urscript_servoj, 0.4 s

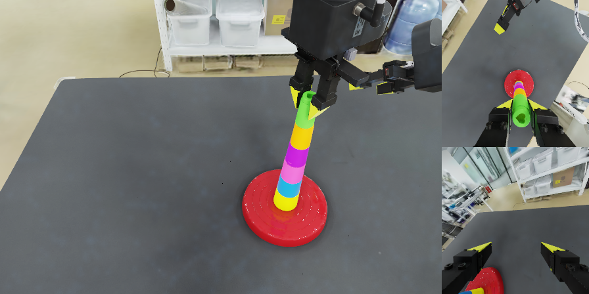R joints 29 -27 -25 122 -13 88 -1, 694 -257 189, 53 53 -66, 34 -85 -40, 85. L joints -37 -57 4 70 32 7 13, 530 -88 286, 1 -2 -100, -86 -51 0, 25. Camera 181 30 592, 66 2 -75, 0 -100 -2
servoj([0.5033, -0.4706, -0.4396, 2.1343, -0.2341, 1.5353, -0.0158]) # right
rq_move(0) # right
servoj([-0.6488, -0.9921, 0.0661, 1.2196, 0.5558, 0.1174, 0.2257]) # left
rq_move(180) # left

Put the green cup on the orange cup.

servoj([-0.6524, -0.9913, 0.0657, 1.2097, 0.5539, 0.1056, 0.2292]) # left
rq_move(70) # left
